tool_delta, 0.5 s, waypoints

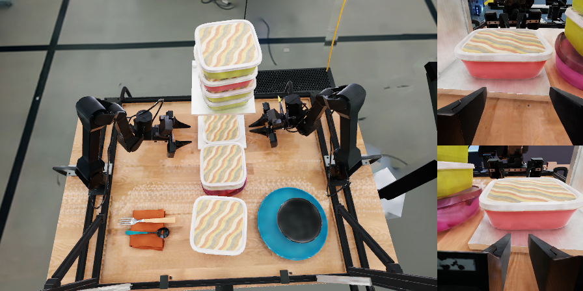R 140 922 461, -96 26 -11, -10 4 99, 17. L -122 918 431, 96 27 11, 12 -1 -99, 65. Camera 968, 0 92 38, 100 0 0

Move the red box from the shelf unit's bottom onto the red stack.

R496510500501500500499 L496492501501500500501
